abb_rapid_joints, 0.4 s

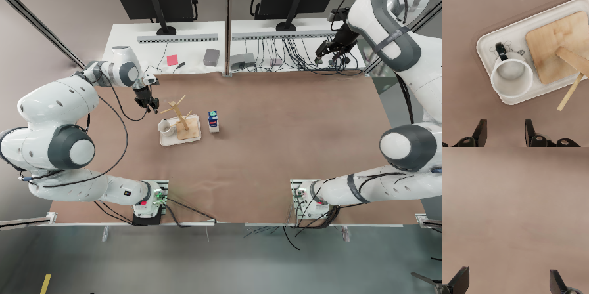R joints 14 1 -9 -87 3 93 -4, 580 -457 493, 5 5 -100, 17 -98 -4, 85. L joints -11 2 5 -118 -3 103 4, 464 463 260, -29 0 -96, -16 -99 5, 42. Camera -41 32 1055, 32 2 -95, 0 -100 -2
T_ROB_R: MoveAbsJ [14.3,1.5,-9.1,-86.5,2.5,92.6,-4.0], vmax, fine, tool0;
T_ROB_R: g_MoveTo 85.4;
T_ROB_L: MoveAbsJ [-11.0,1.5,4.6,-117.9,-2.6,102.8,4.2], vmax, fine, tool0;
T_ROB_L: g_MoveTo 41.6;

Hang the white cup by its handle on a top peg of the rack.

T_ROB_L: MoveAbsJ [-8.9,10.1,6.6,-117.8,-6.0,106.2,-3.5], vmax, fine, tool0;
